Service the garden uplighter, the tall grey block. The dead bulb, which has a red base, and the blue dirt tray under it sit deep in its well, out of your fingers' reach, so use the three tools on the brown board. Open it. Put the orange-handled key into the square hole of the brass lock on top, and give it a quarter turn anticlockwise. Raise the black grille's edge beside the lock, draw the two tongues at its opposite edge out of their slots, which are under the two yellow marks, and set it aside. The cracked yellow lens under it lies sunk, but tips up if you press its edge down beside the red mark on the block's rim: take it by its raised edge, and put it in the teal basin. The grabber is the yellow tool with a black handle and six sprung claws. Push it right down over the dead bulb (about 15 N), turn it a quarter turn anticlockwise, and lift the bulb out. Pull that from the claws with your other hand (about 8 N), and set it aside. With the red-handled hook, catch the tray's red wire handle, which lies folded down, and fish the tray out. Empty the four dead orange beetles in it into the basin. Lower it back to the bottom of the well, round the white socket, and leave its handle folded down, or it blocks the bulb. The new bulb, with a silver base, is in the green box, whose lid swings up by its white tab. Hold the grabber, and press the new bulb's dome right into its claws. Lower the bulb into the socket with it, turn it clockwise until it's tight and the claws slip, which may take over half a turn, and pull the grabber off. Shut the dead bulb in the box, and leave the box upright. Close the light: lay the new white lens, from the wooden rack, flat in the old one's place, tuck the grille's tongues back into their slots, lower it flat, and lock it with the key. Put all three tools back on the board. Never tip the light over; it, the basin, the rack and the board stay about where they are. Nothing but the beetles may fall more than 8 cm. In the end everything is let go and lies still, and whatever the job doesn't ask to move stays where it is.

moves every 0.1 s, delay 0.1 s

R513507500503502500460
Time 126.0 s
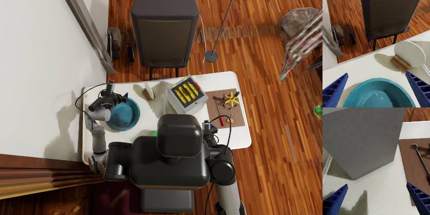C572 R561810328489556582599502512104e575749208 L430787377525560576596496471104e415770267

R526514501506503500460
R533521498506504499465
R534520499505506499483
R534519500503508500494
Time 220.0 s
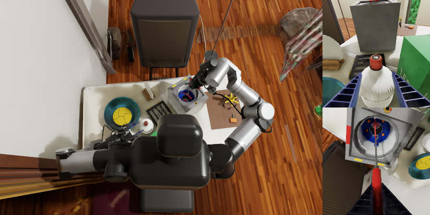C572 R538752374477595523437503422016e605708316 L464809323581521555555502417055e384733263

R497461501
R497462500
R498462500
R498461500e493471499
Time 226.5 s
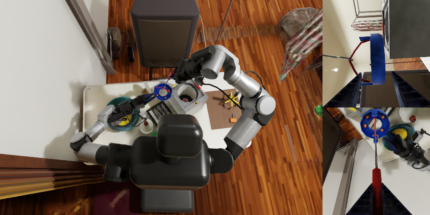C572 R508718367452585521462501408016e595687319 L489780366592500539499600501055e396750285

L506501501
L506501502
L506501502
L506501502
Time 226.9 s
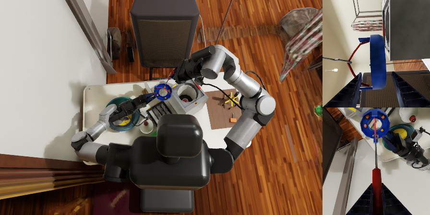C572 R508718367452585521462501408016e595687319 L491780367592500539500600501055e397750286

L506502502
L505501502
L503501501499500500460
L501502500499500500460
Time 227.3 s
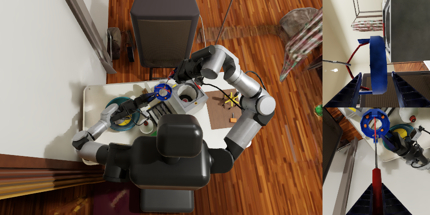C572 R508718367452585521462501408016e595687319 L493780368592500539500600501048e398751287

L501501499499500500460
L500500499500500500477
L500500499500500499477
L500500499500500499477
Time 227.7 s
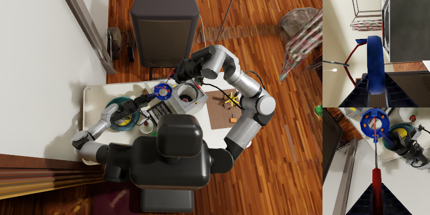C572 R508718367452585521462501408016e595687319 L493781368592500539499600501024e398751287

hold
hold
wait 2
R502501505
R504501511
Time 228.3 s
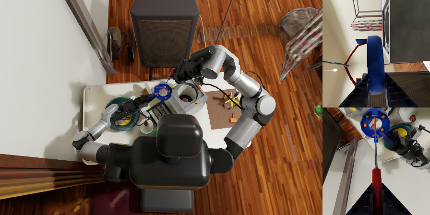C572 R508718368452585521462501408016e595687319 L493781367592500539500600501024e398751287

R505502514
R505504513
R505506512
R504508512
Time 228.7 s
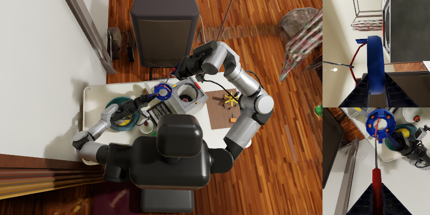C572 R510719372452585521462501408016e594688320 L493780368592500539500600501024e398751287

R504510511
R503511509
R502511507
R502512505
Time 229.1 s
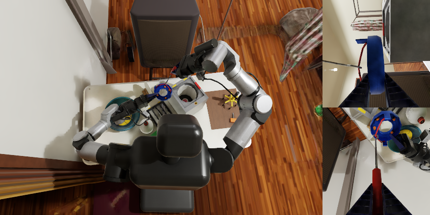C572 R511723376452585521462501408016e594690321 L493781368592500539500600500024e398751287

R501513503
R500513500
R499507496
R499502492
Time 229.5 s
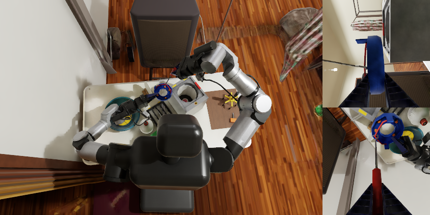C572 R511728377452585521462501408016e595692321 L493781368592500539500600500024e398751287

R498500491
R497500491
R497487494
R499475497
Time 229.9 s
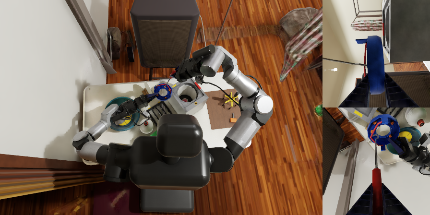C572 R511728374452585521461501408016e596692320 L493781368592500539500600500024e398751287

R498468498
R498469498e488490503
R498481499e491495503 L487506496496497499490
R499493500 L474512491491494497490
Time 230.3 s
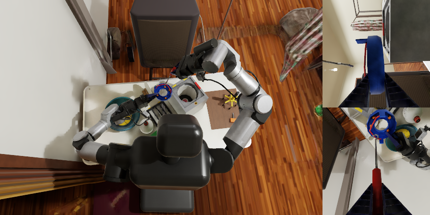C572 R510717373452585521462501408016e593688320 L492781367592500540500600499024e397751286

L472513490491493496490
L474512490491493496490e495500476
L471513490490493497490
L473512491492493498490
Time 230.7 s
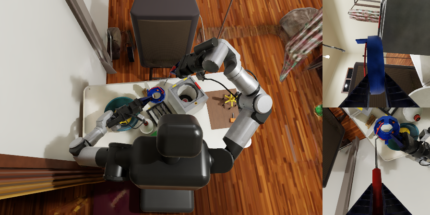C572 R510716373452585521462501408016e593688321 L481787364587502549506599485024e394751277

L473512491492493497490
L471513490490493497490
L473513491491494498490
L474513491491494498490
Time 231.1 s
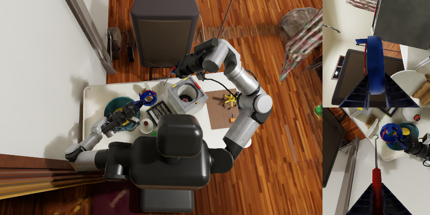C572 R510716373452585521462501408016e593688321 L469792360582506557511596473024e392748269

L471514490490493497490
L472514490491493498490
L472514491491493498490
L470515491490493498490
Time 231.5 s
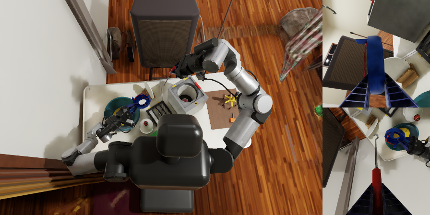C572 R510716373452585521462501408016e593688321 L458798357576512563518591462024e389744264

L471515491491494499490
L471514490491493498490
L470515490490493498490
L471516490491493498490
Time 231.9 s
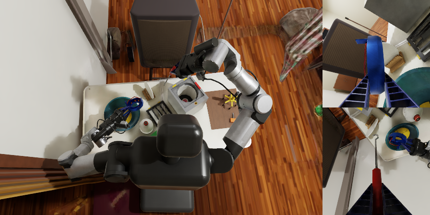C572 R510716373452585521462501408016e593688321 L446804353570519568525584451024e388741260

L471515490491493498490
L470516490490493498490
L472514491492494498490
L484509494495496499490
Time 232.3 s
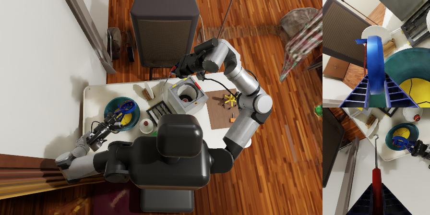C572 R510716373452585521462501408016e593688321 L434811350564527572532576443024e387738258

L487508495496497499490
L486506496496497498490
L485507495496497499490
L488506496497497500490
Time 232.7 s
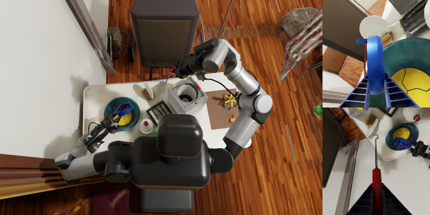C572 R510716373452585521462501408016e593688321 L428814348561530573537571440024e386737257

L490505496497497500490
L492504498497498499490
L493502499
L494502499499499500490
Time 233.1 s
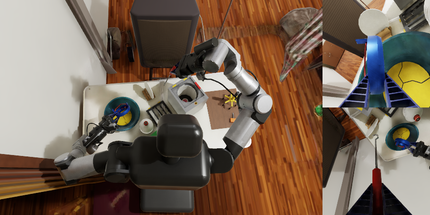C572 R510716373452585521462501408016e593688321 L424816347559533574539568439024e386736257

L494503499498499500490
L494503498498498500490
L495502499
L498501500491494488490
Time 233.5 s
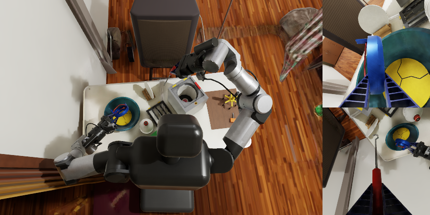C572 R510716373452585521462501408016e593688321 L422817346557534575541567438024e386735258

L499500501483489476490
L500499501481489473490
L500499500481489473490
L499499500481489474490
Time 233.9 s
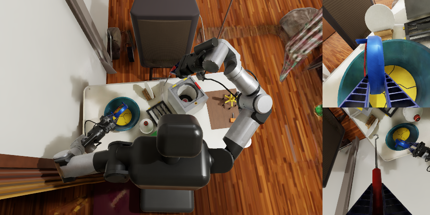C572 R510716373452585521462501408016e593688321 L422817346557534575571525434024e384733261

L500500500481488473490
L500500501482488474490
L499500500481489474490
L499499501481489473490
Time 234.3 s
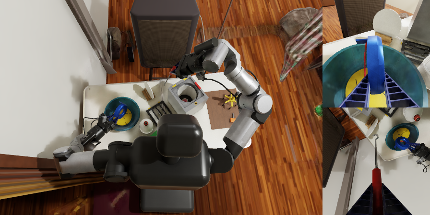C572 R510716373452585521462501408016e593688321 L422817346557534575582481446024e384732264

L499500501481488473490
L499500501481488474490
L499500501482488474490
L499499501482488474490
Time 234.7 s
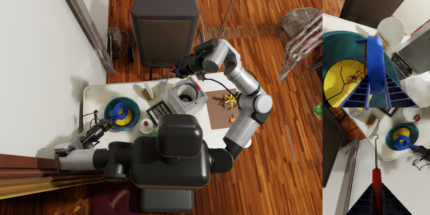C572 R510716373452585521462501408016e593688321 L422817346557534575572436474024e384731268

L499500500481489474490
L499500500481489473490
L498500501481488473490
L499500501490493486490
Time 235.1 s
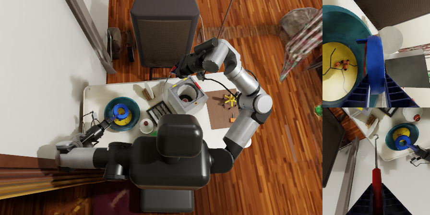C572 R510716373452585521462501408016e593688321 L422817346557534575536408514024e384731271

hold
L500500500511507516490
L500500500522515532490
L500498501525516535490
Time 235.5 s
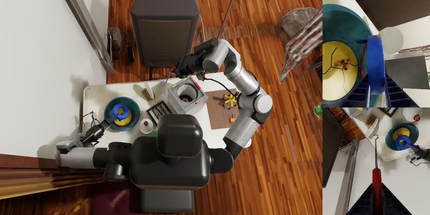C572 R510716373452585521462501408016e593688321 L421818346557534574551414501024e384731271

L500498501525516535490
L500499500525516536490
L500499501526516536490
L501499501525516535490
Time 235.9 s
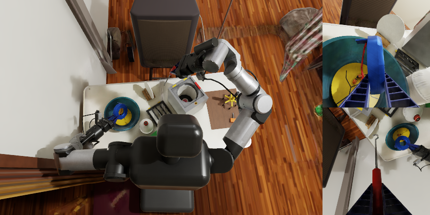C572 R510716373452585521462501408016e593688321 L421817346557535574581461456024e383731267

L501499500525515535490
L501498501526515535490
L501499500525516535490
L499498501525516535490
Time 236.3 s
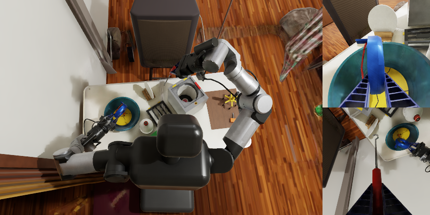C572 R510716373452585521462501408016e593688321 L422818346557534574570527434024e384733262

L499498501525515536490
L499499501514508520490
L500499501503501503490
hold
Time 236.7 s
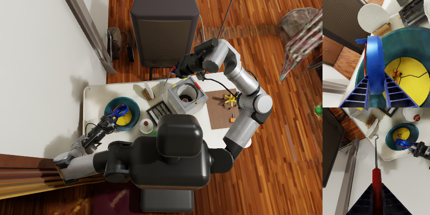C572 R510716373452585521462501408016e593688321 L422817346557535574541566438024e385735257

hold
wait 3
L513492505504504501490
L526485509508507502490
L529483511509507502490
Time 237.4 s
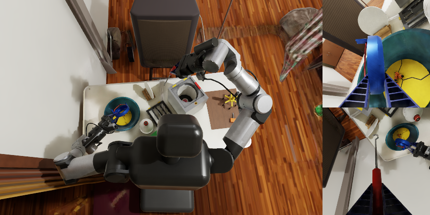C572 R510716373452585521462501408016e593688321 L425816347559533574538570439024e386736258

L528484510509507502490
L530483511510507502490
L529483510510506501490
L529483510509507502490
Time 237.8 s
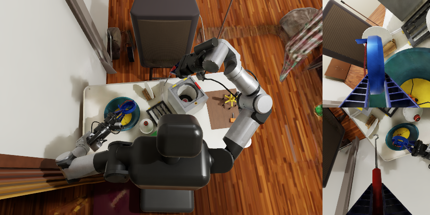C572 R510716373452585521462501408016e593688321 L438808351566523571529580447024e387739259

L531482511510508502490
L529483510510507502490
L529485509509507502490
L531484510509507502490
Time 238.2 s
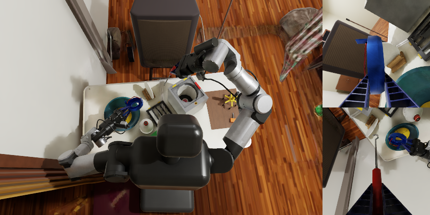C572 R510716373452585521462501408016e593688321 L448802354572517567522587455024e388742261

L529484509509506502490
L529485508509507502490
L531484510510508503490
L528485510509507502490
